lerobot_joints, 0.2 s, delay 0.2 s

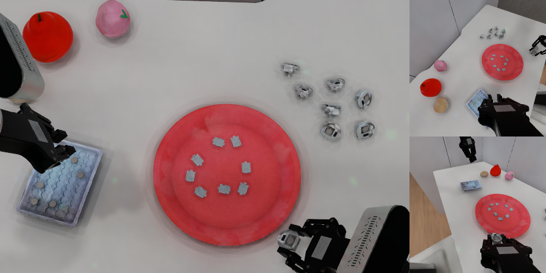R joints 15 75 -157 -113 16 21 24, 224 -87 78, 32 58 -75, 88 -48 0, 31. L joints -44 -45 149 103 78 37 -154, 329 230 179, 20 -32 -93, -85 -53 0, 19. Camera 109 38 780, 36 1 -93, 2 -100 0
{"right_j1.pos": 15.0, "right_j2.pos": 74.5, "right_j3.pos": -157.4, "right_j4.pos": -113.0, "right_j5.pos": 15.7, "right_j6.pos": 21.1, "right_j7.pos": 23.7, "right_grip.pos": 50, "left_j1.pos": -43.8, "left_j2.pos": -45.2, "left_j3.pos": 149.3, "left_j4.pos": 102.6, "left_j5.pos": 78.2, "left_j6.pos": 36.6, "left_j7.pos": -154.1, "left_grip.pos": 31}

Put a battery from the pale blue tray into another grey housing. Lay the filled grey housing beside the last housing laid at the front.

{"right_j1.pos": 20.5, "right_j2.pos": 78.1, "right_j3.pos": -160.1, "right_j4.pos": -118.8, "right_j5.pos": 16.3, "right_j6.pos": 40.9, "right_j7.pos": 29.6, "right_grip.pos": 30, "left_j1.pos": -36.0, "left_j2.pos": -43.5, "left_j3.pos": 148.8, "left_j4.pos": 101.5, "left_j5.pos": 75.7, "left_j6.pos": 33.3, "left_j7.pos": -147.1, "left_grip.pos": 32}
